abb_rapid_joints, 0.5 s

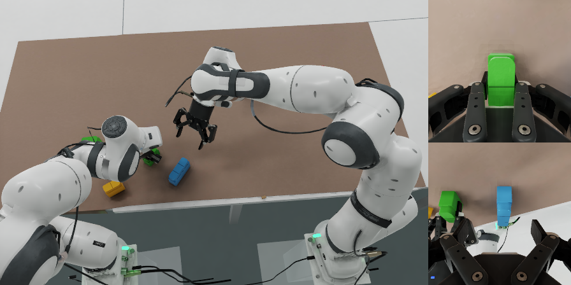R joints 20 19 23 -110 35 114 60, 327 91 102, -52 38 -76, -58 -81 -1, 88. L joints -21 -25 -15 -170 -16 156 17, 319 239 21, 14 -10 -99, -56 -83 0, 31. Camera -161 27 1131, 43 -2 -90, -7 -100 -1
T_ROB_R: MoveAbsJ [20.2,19.0,23.3,-109.5,35.5,114.4,59.9], vmax, fine, tool0;
T_ROB_R: g_MoveTo 87.8;
T_ROB_L: MoveAbsJ [-21.0,-24.5,-14.5,-170.2,-15.6,156.5,16.8], vmax, fine, tool0;
T_ROB_L: g_MoveTo 31.4;

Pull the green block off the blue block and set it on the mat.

T_ROB_R: MoveAbsJ [20.0,17.0,22.9,-109.9,33.5,113.3,60.9], vmax, fine, tool0;
T_ROB_L: MoveAbsJ [-21.6,-25.2,-14.1,-171.0,-16.5,156.7,18.0], vmax, fine, tool0;
T_ROB_L: g_MoveTo 71.8;
